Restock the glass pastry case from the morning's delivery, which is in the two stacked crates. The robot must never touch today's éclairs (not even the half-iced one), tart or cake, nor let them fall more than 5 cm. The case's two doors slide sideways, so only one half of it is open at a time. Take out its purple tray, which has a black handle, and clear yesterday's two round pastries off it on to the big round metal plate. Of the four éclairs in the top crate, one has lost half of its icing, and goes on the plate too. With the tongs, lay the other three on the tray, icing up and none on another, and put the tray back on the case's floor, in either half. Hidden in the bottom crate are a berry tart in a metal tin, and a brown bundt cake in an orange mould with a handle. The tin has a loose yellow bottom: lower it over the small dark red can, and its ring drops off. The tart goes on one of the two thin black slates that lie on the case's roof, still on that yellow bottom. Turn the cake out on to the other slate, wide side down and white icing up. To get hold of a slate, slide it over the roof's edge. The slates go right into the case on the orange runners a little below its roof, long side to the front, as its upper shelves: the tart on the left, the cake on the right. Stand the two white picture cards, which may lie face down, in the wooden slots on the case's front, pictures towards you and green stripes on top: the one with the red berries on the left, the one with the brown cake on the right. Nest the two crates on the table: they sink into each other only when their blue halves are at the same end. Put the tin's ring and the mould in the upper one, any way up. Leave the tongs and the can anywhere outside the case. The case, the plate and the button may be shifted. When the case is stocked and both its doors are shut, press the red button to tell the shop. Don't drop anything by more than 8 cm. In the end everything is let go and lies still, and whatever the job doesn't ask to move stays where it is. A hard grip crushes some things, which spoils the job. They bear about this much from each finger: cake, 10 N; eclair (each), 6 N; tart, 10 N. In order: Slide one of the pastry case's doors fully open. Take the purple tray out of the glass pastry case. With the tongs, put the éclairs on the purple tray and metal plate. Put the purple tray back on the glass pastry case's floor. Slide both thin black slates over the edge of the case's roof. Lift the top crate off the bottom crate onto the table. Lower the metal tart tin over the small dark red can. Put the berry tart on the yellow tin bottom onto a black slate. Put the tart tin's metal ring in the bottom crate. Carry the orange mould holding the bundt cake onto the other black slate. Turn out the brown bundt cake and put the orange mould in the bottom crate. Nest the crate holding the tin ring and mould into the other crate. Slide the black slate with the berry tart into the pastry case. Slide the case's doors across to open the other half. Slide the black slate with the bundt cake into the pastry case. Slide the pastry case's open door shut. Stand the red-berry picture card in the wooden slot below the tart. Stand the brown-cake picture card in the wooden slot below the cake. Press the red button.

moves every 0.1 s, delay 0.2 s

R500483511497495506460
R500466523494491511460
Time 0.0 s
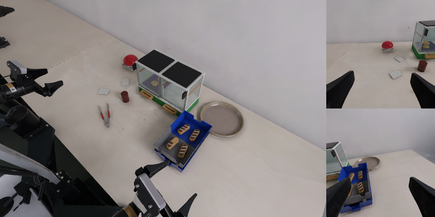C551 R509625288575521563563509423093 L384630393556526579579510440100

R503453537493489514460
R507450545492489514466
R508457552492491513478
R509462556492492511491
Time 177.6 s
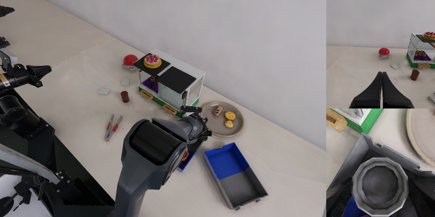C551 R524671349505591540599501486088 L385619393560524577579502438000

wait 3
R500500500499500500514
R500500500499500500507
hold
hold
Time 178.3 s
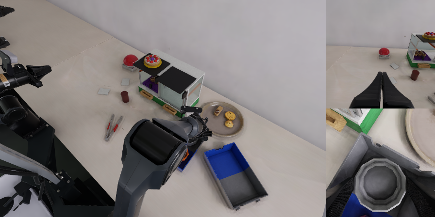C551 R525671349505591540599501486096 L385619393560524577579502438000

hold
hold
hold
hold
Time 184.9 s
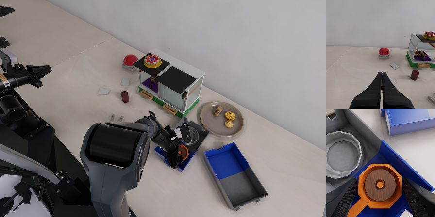C551 R515671327546589506513500401076 L385619393560524577579502438000

R500500500500500500492
R500500500500500500492
R500500500500500500495
R500500500500500500495
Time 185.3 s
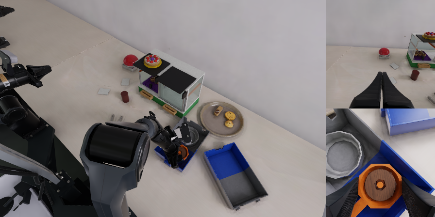C551 R515671327546589506513500401068 L385619393560524577579502438000

R500500500500500500495
R500500500500500500506
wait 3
R500490500
R500480500
R501466500
R502455501
R501449514501493499500
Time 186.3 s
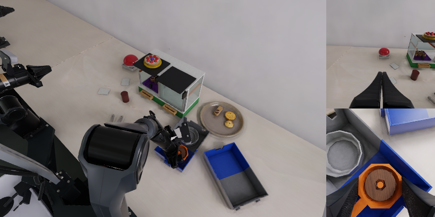C551 R514666327545589506513500401068 L385619393560524577579502438000

R500448526502486499500
R498450535502479498500
R496451538503477498500
R494452537502476497500
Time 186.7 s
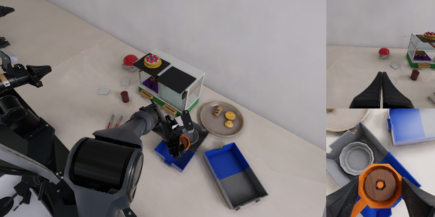C551 R515653333545589513524502403068 L385619393560524577579502438000

R493451535502476497500
R491448533503475497500
R490447532503475498500
R488445531503475498500
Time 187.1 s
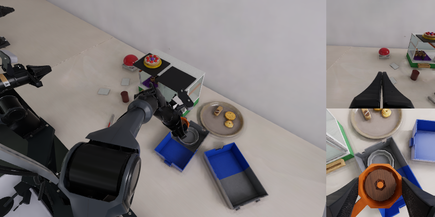C551 R513639346541587527552503414068 L385619393560524577579502438000

R487445529503475497500
R489448531503475497500
R490451534503475497500
R494462539503477497500
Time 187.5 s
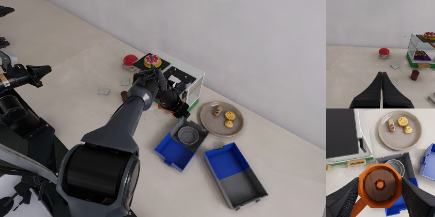C551 R509626355534586537570503429068 L385619393560524577579502438000

R498474542502479497500
R501483538501483498500
R504488539501484498500
R504489538502485498500
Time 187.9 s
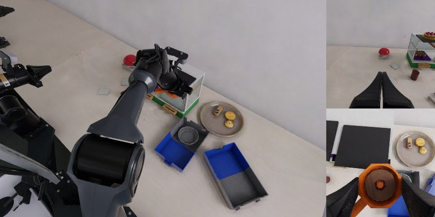C551 R508618368526585546585502448068 L385619393560524577579502438000

R504490531503487498500
R503491526503488498500
R503490523503490499500
R503490521503491499500
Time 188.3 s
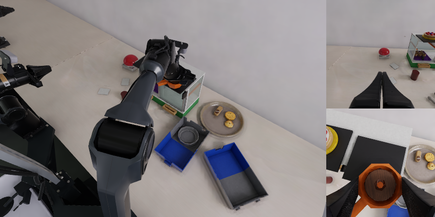C551 R509618379520585549592501461068 L385619393560524577579502438000

R502492517503493499500
R502495513502494499500
R502495510502495499500
R501493506503497500500
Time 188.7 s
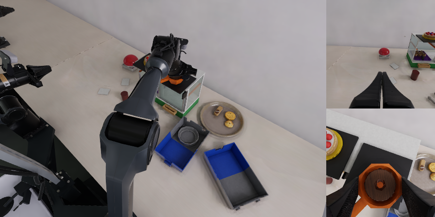C551 R509620385517585551595500469068 L385619393560524577579502438000

R501490504503498500500
R501491503503499500500
R501494503503499499500
R502496502503499499500
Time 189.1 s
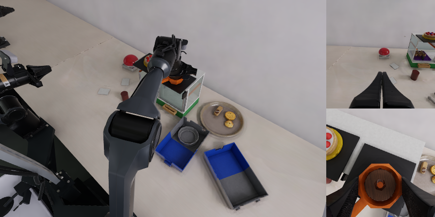C551 R509621385516585551596500471068 L385619393560524577579502438000

R501499502504499500500
R501497503504499500500
R501497502503499500500
R501497502
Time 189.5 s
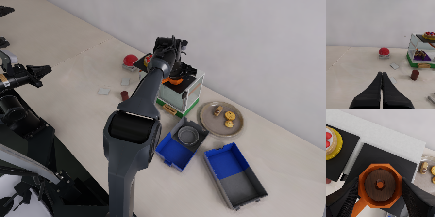C551 R509621386516584552596500471068 L385619393560524577579502438000

R501497501
R501497501
R501497501
R501497501
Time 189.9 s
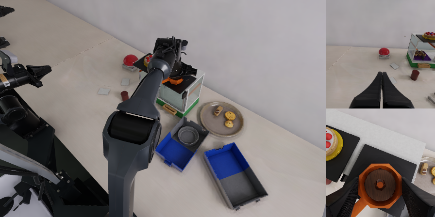C551 R509621386515584552596500471068 L385619393560524577579502438000

R501498501
R501498500
R501498500
R500498500
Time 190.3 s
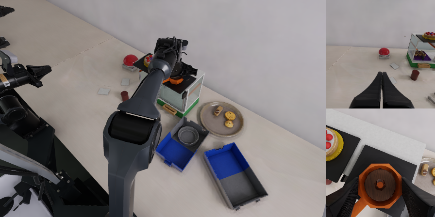C551 R510621386515583553596501472068 L385619393560524577579502438000

hold
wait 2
R500499500500500499514
R500499500500500500514
R500498500500500500510
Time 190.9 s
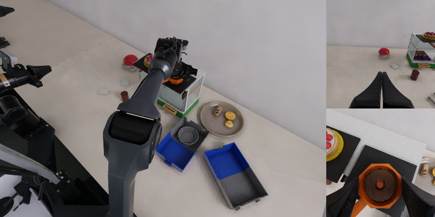C551 R510621386515583553596501472076 L385619393560524577579502438000

hold
hold
hold
hold
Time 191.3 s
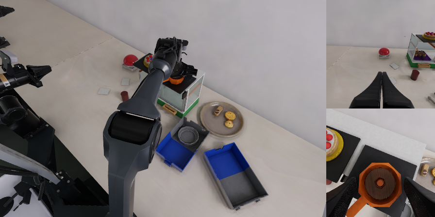C551 R510621386515583553596501472082 L385619393560524577579502438000

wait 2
R498490493
R496481485
R494473480
R493469478
R495481484
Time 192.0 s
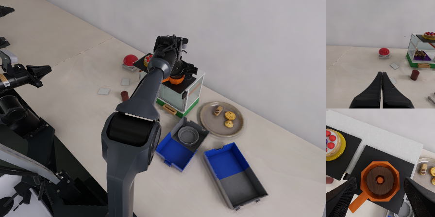C551 R509615383515583554596501472082 L385619393560524577579502438000

R497491491
R498498497
hold
hold
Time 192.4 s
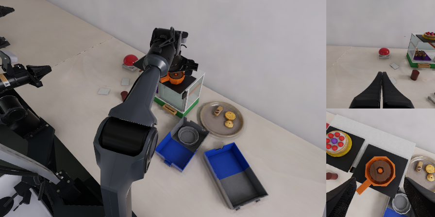C551 R508610380515583554596501472082 L385619393560524577579502438000

hold
R498500501503495496495
R496501504506489492495
R496501505509484488492
R496501506511482486492
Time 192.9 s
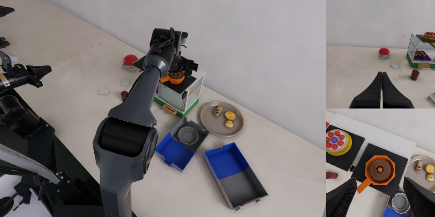C551 R508610379515582555597498476078 L385619393560524577579502438000

R497500504512483484492
R498499502512485483492
R500499499512486482492
R501499496512487482492
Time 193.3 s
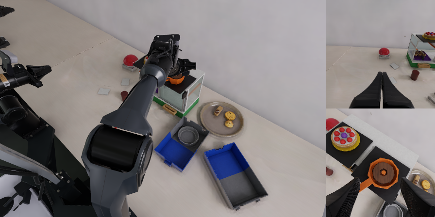C551 R506611380515573567599485494067 L385619393560524577579502438000

R503499493512489480492
R504499491512491479492
R506499488511492478492
R507498485510493478492
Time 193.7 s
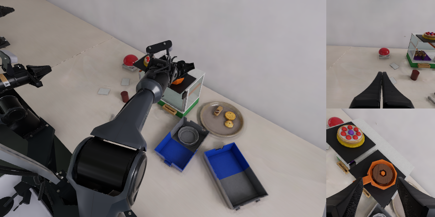C551 R506612377518561577594465505055 L385619393560524577579502438000

R506499484509495477492
R504501485509496477492
R501503489509497477492
R498505494508497476492
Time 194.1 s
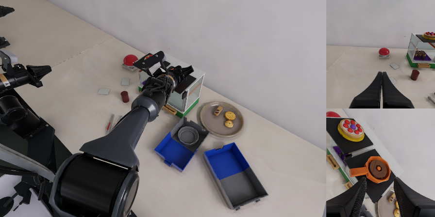C551 R507612372525548584582443508044 L385619393560524577579502438000

R494506501508497474492
R490508505508498475492
R487510508507498476494
R484515510505499476500
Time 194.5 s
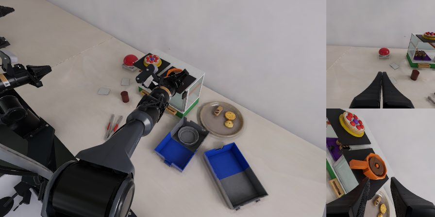C551 R506613371531532589564423506033 L385619393560524577579502438000

R484517507504500475500
R486517504503502475500
R488515500502503476500
R490513497502503478500
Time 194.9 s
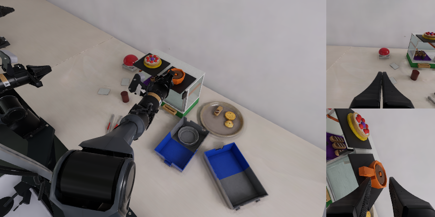C551 R500617374535518592541409503030 L385619393560524577579502438000

R494510496501503485500
R495509495500503487500
R494509494500503487500
R495509494500503489500
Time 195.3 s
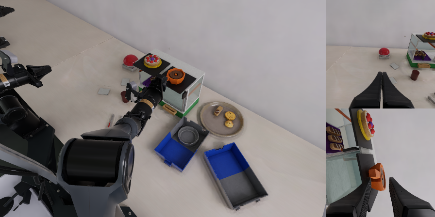C551 R497619374540508591520402500030 L385619393560524577579502438000

R496510493500503489500
R495509493499503488500
R496508494499502491500
R497507494499502492500
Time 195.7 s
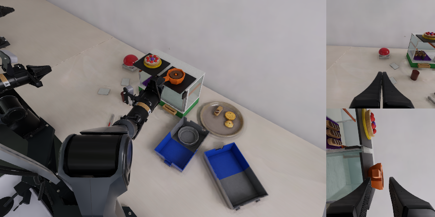C551 R496620373543503590510401499030 L385619393560524577579502438000

R497507494499502492500
R498507495499502494500
R499507496499502496500
R500507496
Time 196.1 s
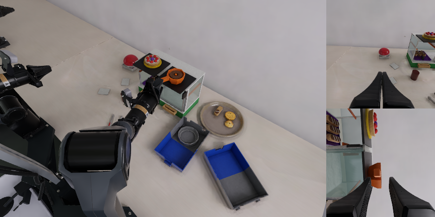C551 R495620372544500590502400499030 L385619393560524577579502438000

R500507497
R500507497
R499507497
R499505498
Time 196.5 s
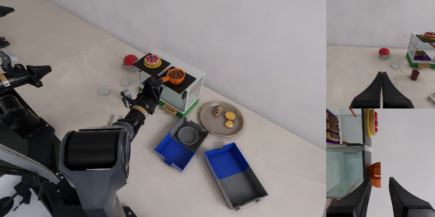C551 R495621372545500589501400499030 L385619393560524577579502438000

R500503498
hold
hold
hold
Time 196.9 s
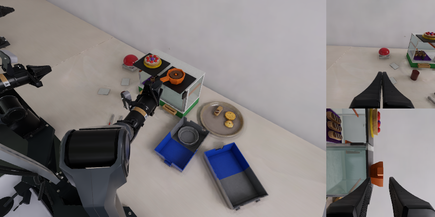C551 R495622371545500589500400500030 L385619393560524577579502438000

hold
R501499504
R502499508501499500500
R504498512
R504496514
R505495515
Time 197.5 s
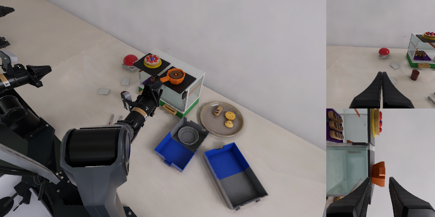C551 R495623373545500589500400500030 L385619393560524577579502438000

R505496515
R503497511
R503498511
R503498511
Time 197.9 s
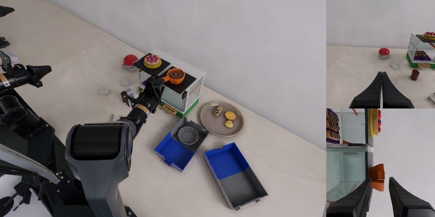C551 R497622375545499589499400499030 L385619393560524577579502438000

R503497511
R503497511
R503497511
R503497511
